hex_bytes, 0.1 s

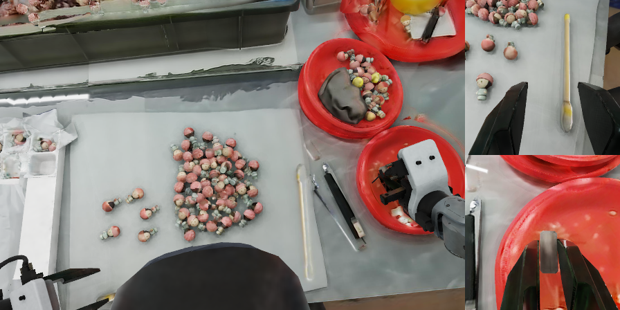R 255 631 162, -23 75 62, 94 1 33, 13. L -199 616 -13, 81 49 31, 36 -1 -93, 40. Camera 675, 0 95 30, 100 0 0

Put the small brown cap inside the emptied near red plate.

7EC8178068088097F2FFF80E7F47F581180C7FB81D
